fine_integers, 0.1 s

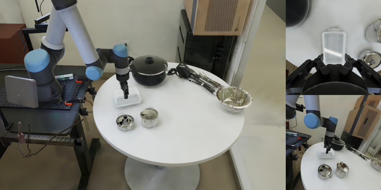R 414 33 80, 2 0 -100, 16 -99 1, 76. Camera 377 -1081 968, 10 77 -63, 99 -13 0
41443,3345,8045,31264,2548,320,7578

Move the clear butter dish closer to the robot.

41223,3249,7821,31257,2535,360,3526
